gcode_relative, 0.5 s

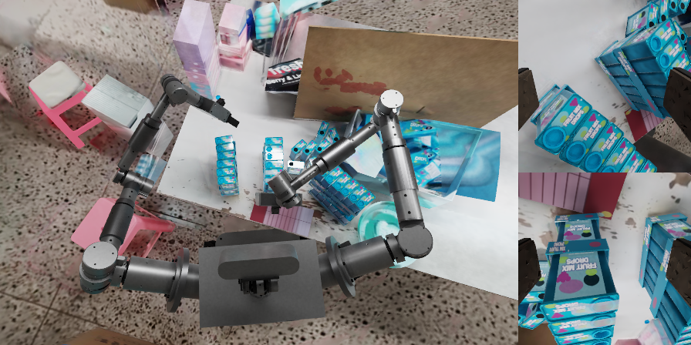R 231 -65 232, 26 15 -96, 6 98 17, 78. L 539 77 309, -5 -54 -84, -61 -65 45, 78. Camera -4 -3 1340, 29 -2 -96, -8 -100 0

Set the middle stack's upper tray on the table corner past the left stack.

T2 G91 G1 X-15.0 Y-115.9 Z-81.5 A7.1 B19.4 C16.3 S77.9
